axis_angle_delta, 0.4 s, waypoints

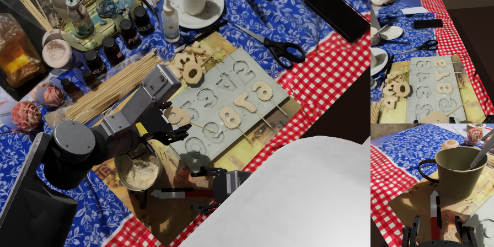R 164 -39 53, 63 62 -47, 70 -71 0, 61. L 293 -102 160, -9 -70 -70, -99 14 -1, 55. Camera 126 40 845, 20 -20 -96, -71 -70 0

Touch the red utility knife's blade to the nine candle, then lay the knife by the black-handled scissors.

right position: 1.0 1.1 -2.9; rotation: -0.67 0.74 -0.07 5.0; gripper: 3.8
left position: 0.0 0.0 0.0; gripper: 4.4
